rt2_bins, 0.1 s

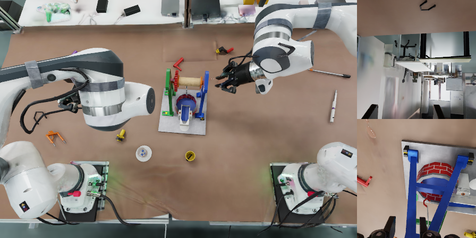R 399 -133 241, 22 59 -78, -98 9 -20, 30. L 279 434 413, 26 92 -29, -97 26 -5, 64. Camera -10 28 930, 33 2 -94, 0 -100 -3

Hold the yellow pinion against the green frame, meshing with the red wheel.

0 128 128 128 128 128 128 164 120 135 123 121 125 141 65
